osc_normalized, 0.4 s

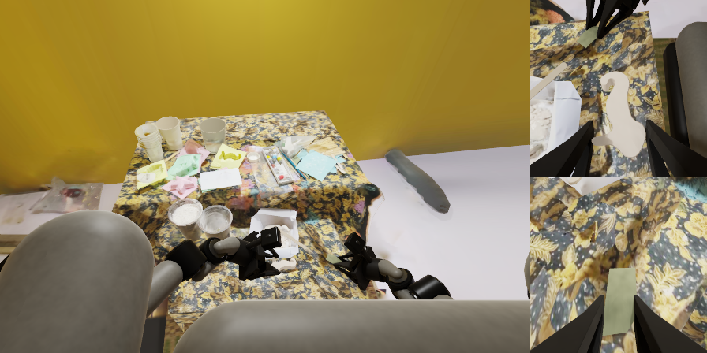R 417 -160 13, 46 63 -63, 80 -60 -1, 23. L 369 33 104, 3 -77 -64, -100 -5 1, 41. Base. Camera 61 61 740, 70 0 -71, 0 -100 0

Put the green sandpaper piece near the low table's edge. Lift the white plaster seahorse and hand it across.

[0.020, 0.010, 0.000, 0.003, -0.021, 0.009, 0.72, 0.039, -0.043, 0.017, 0.000, -0.011, -0.166, 0.45, 0.000, 0.000, 0.000]
